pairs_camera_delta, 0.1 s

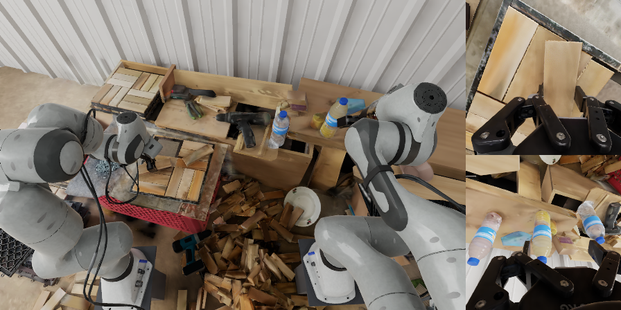R 400 -100 875, 0 5 100, -100 3 0, 87. L -357 47 1201, 2 52 86, -27 -82 50, 48. Camera 1104, -2 -52 -86

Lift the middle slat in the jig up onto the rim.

R: grip=+1 | L: position x=+0 y=-1 z=+0 rotation rx=+0.2 ry=+0.1 rz=-0.1 grip=-40
